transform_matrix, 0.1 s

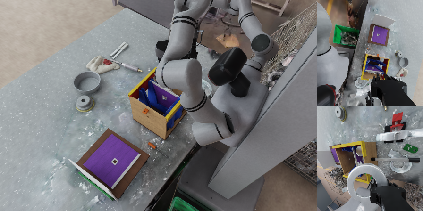R 275 -158 283, -33 44 -83, -16 -90 -41, 43. L 262 99 482, 18 -3 -98, 97 17 17, 25. Camera -27 595 1090, 31 -46 -83, -83 -56 0
right matrix: 0.930 -0.160 -0.331 0.275 0.003 -0.897 0.442 -0.158 -0.368 -0.412 -0.833 0.283; gripper: 0.043
left matrix: -0.167 0.970 0.179 0.262 0.984 0.174 -0.029 0.099 -0.059 0.171 -0.983 0.482; gripper: 0.025

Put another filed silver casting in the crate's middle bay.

right matrix: 0.912 -0.224 -0.343 0.275 -0.025 -0.866 0.500 -0.122 -0.409 -0.447 -0.795 0.295; gripper: 0.000
left matrix: -0.166 0.970 0.180 0.262 0.984 0.174 -0.030 0.098 -0.060 0.172 -0.983 0.482; gripper: 0.026
